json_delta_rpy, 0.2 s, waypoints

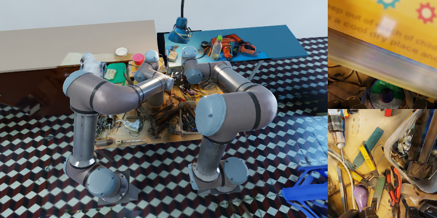R 528 -168 111, -6 -6 -100, -67 74 0, 40. L 649 32 32, 7 -4 -100, 42 -91 6, 68. Camera -118 30 1006, 50 -3 -86, -8 -100 -1

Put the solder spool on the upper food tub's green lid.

{"right": {"grip": 0.46}, "left": {"position": {"x": 0.8, "y": 0.1, "z": -5.2}, "rotation": {"roll": 0.0, "pitch": 0.0, "yaw": 0.1}}}
